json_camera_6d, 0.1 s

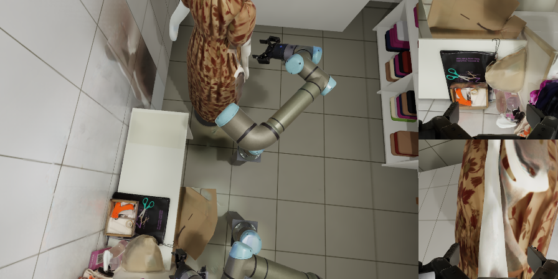R 251 -484 1148, -76 -33 56, -45 89 -8, 88. L -159 537 926, -50 14 86, -9 97 -21, 88. Camera 1454, 0 -20 -98
{"right": {"position": [0.251, -0.484, 1.148], "rotation": [0.472, 0.319, 0.822, -0.453, 0.888, -0.084], "gripper": 0.088}, "left": {"position": [-0.159, 0.537, 0.926], "rotation": [0.864, 0.182, 0.469, -0.091, 0.974, -0.209], "gripper": 0.088}}

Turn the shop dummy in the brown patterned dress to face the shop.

{"right": {"position": [0.223, -0.494, 1.169], "rotation": [0.466, 0.312, 0.828, -0.454, 0.888, -0.079], "gripper": 0.088}, "left": {"position": [-0.159, 0.537, 0.926], "rotation": [0.864, 0.182, 0.469, -0.091, 0.974, -0.209], "gripper": 0.088}}
